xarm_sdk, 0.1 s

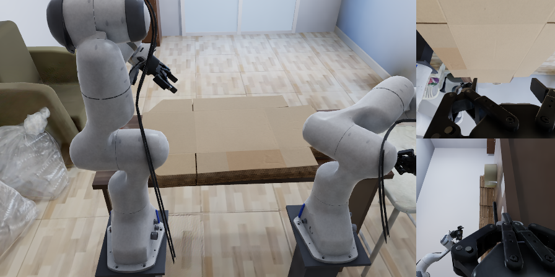R 342 -704 9, 70 71 -1, -1 -1 -100, 1. L 493 176 273, 0 -70 -71, 100 1 0, 87. Camera -691 105 895, 80 -4 -60, -5 -100 0
right.set_servo_cartesian([341.9, -703.6, 8.6, -90.6, -0.1, -44.6])
right.set_gripper_position(8)
left.set_servo_cartesian([493.2, 176.1, 273.5, -179.7, 44.7, 90.5])
left.set_gripper_position(849)

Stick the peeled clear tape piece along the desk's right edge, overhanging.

right.set_servo_cartesian([344.7, -699.6, 3.9, -91.0, -1.1, -44.9])
right.set_gripper_position(2)
left.set_servo_cartesian([493.5, 176.2, 273.3, -179.7, 44.7, 90.5])
left.set_gripper_position(847)
